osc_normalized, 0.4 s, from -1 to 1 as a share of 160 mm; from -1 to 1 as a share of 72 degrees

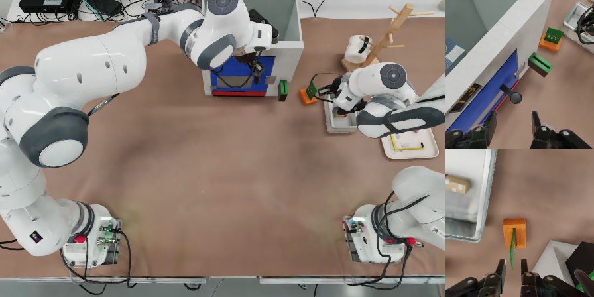R 496 -366 149, 46 16 -87, -30 95 2, 21. L 494 -72 293, 23 -29 -93, -79 -62 0, 45. Camera -89 21 1043, 35 1 -94, 0 -100 -1

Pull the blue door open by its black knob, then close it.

[0.001, -0.005, 0.002, -0.002, 0.001, 0.000, 0.51, 0.000, 0.000, 0.000, 0.000, 0.000, 0.000, -0.05]
